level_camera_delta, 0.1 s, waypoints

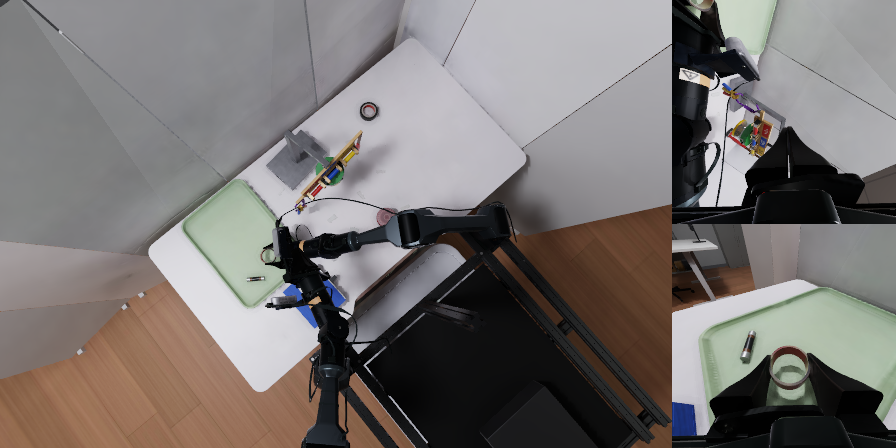R -214 1245 71, -88 46 -10, -12 0 99, 44. L -101 1009 64, -43 27 86, -56 -83 -2, 0. Camera 1284, 0 99 14, 100 0 0

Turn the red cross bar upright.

R491516505500501499457 L501501500500500501500
